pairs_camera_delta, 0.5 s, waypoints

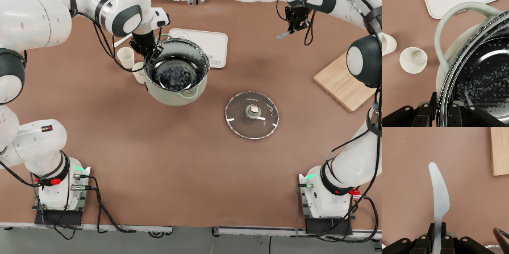R 433 -418 1248, -1 42 91, 53 77 -35, 13. L -164 -267 1145, 3 44 90, 92 34 -19, 19. Camera 1180, 2 -41 -91

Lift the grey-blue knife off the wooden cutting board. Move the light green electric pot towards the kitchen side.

R: position x=+0 y=+2 z=-3 rotation rx=+0.1 ry=-0.2 rz=+0.1 grip=-13 | L: position x=+56 y=+11 z=+53 rotation rx=+0.0 ry=+2.5 rz=-0.2 grip=-19
